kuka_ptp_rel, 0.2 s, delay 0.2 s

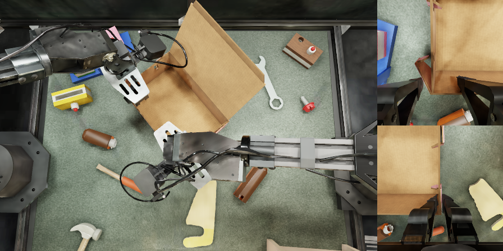R joints -4 29 -10 -2 71 -41, 39 11 71, 1 0 -100, -77 -64 -1, 5. L joints 32 10 19 1 61 -6, 205 161 74, -1 -1 -100, -76 -65 1, 46. Camera -1 2 712, 18 1 -98, 1 -100 0

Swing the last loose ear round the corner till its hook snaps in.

R: PTP_REL {A1 0.15, A2 0.29, A3 -0.08, A4 -0.08, A5 0.02, A6 -0.04}
R: GRIP(0.5)
L: PTP_REL {A1 -0.10, A2 0.02, A3 0.09, A4 0.10, A5 -0.11, A6 0.02}
L: GRIP(45.9)
